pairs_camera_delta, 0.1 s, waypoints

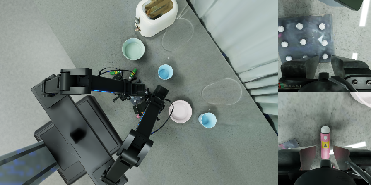R 70 65 1111, 0 7 100, 31 95 -7, 35. L -62 -1 1118, -1 6 100, -82 57 -5, 26. Camera 1131, 0 -6 -100

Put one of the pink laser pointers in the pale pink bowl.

R: position x=+0 y=+1 z=+5 rotation rx=-0.2 ry=-0.2 rz=-0.2 grip=-1 | L: position x=+0 y=+0 z=+0 rotation rx=-0.1 ry=+0.0 rz=+0.2 grip=+1
